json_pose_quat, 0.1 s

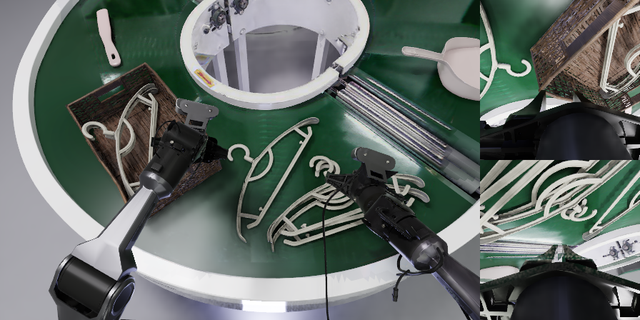R 359 -199 137, 68 -2 -73, 24 95 20, 6. L 414 163 189, 54 15 -83, 11 96 24, 34. Camera 3 10 879, 48 7 -87, 1 -100 -7
{"right": {"position": [0.359, -0.199, 0.137], "rotation": [0.364, 0.152, 0.918, 0.051], "gripper": 0.006}, "left": {"position": [0.414, 0.163, 0.189], "rotation": [0.275, 0.089, 0.952, 0.103], "gripper": 0.034}}

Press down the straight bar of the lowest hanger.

{"right": {"position": [0.395, -0.192, 0.153], "rotation": [0.353, 0.211, 0.911, 0.032]}, "left": {"position": [0.409, 0.118, 0.181], "rotation": [0.288, 0.116, 0.947, 0.077]}}
